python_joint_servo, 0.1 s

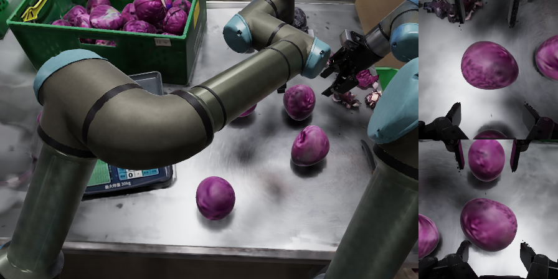R joints 70 -58 82 -103 -61 70, 686 -270 135, 1 51 -86, 100 -3 0, 69. L joints 50 -47 59 -110 -98 -129, 679 -134 151, 0 -17 -98, -100 0 0, 81. Camera -6 15 859, 55 6 -83, 6 -100 -3
right.servo_j([1.229, -1.019, 1.425, -1.793, -1.071, 1.219])
right.gripper.move(0.069)
left.servo_j([0.874, -0.817, 1.038, -1.916, -1.704, -2.259])
left.gripper.move(0.081)

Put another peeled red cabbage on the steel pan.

right.gripper.move(0.070)
left.servo_j([0.864, -0.798, 1.028, -1.926, -1.704, -2.265])
left.gripper.move(0.080)
